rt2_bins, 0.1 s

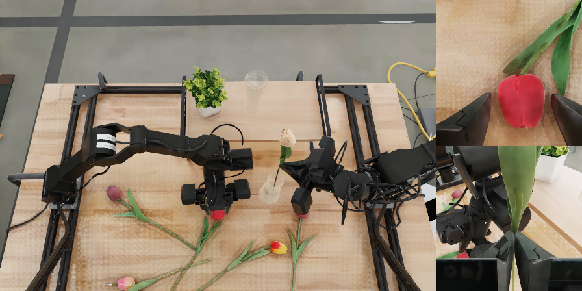R 1 -149 234, 44 80 -40, 87 -50 -5, 1. L -48 12 20, -52 -6 -85, -9 100 -2, 50. Camera -300 10 1014, 42 0 -91, 0 -100 0

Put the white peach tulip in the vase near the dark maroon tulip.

0 131 128 116 128 135 128 255 128 129 129 128 128 128 100
